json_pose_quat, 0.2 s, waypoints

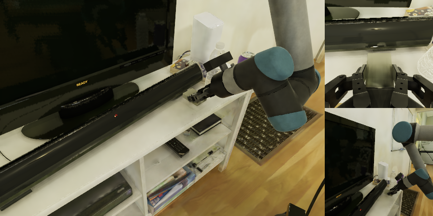R 471 151 351, 71 0 -70, 0 -100 0, 46. Camera 123 615 768, 57 -51 -64, -66 -75 1
{"arm": {"position": [0.471, 0.151, 0.351], "rotation": [0.002, 0.923, -0.001, 0.385], "gripper": 0.046}}

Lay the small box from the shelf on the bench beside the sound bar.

{"arm": {"position": [0.475, 0.151, 0.332], "rotation": [0.000, 0.921, 0.000, 0.389], "gripper": 0.030}}
